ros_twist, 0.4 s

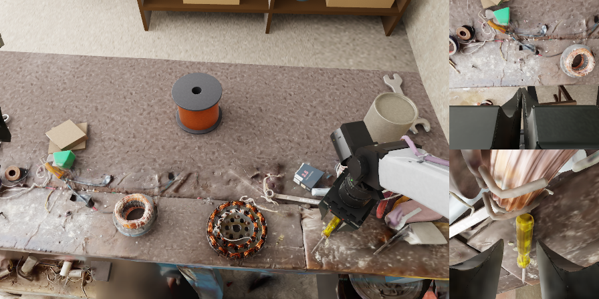R 274 -241 20, 12 -8 -99, -66 -75 -2, 37. L 311 344 286, 52 -6 -85, -9 -100 2, 0. Camera 1 -10 715, 55 1 -84, 1 -100 0

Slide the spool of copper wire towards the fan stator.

right_twist: {linear: {x: 0.028, y: 0.008, z: 0.092}, angular: {x: -0.05, y: -0.11, z: 0.03}}
right_gripper: {position: 0.038}
left_twist: {linear: {x: 0.098, y: -0.043, z: -0.087}, angular: {x: -0.13, y: -0.13, z: -0.23}}
left_gripper: {position: 0.000}
